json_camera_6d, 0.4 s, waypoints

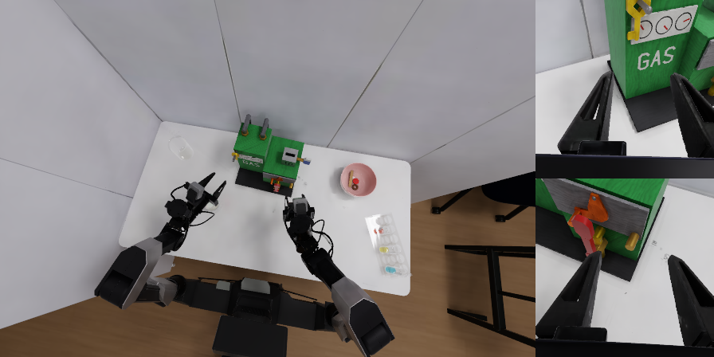R 98 72 794, -7 -71 70, 99 -10 0, 53. L -180 3 793, 56 -74 38, 82 54 -16, 50. Camera 952, 0 -27 -96
{"right": {"position": [0.098, 0.072, 0.794], "rotation": [-0.074, -0.695, -0.715, 0.995, -0.104, -0.002], "gripper": 0.053}, "left": {"position": [-0.180, 0.003, 0.793], "rotation": [0.090, -0.402, -0.911, 0.824, 0.544, -0.158], "gripper": 0.050}}

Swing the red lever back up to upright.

{"right": {"position": [0.143, 0.062, 0.779], "rotation": [-0.066, -0.722, -0.689, 0.996, -0.088, -0.003], "gripper": 0.085}, "left": {"position": [-0.179, 0.003, 0.793], "rotation": [0.090, -0.400, -0.912, 0.823, 0.546, -0.159], "gripper": 0.050}}
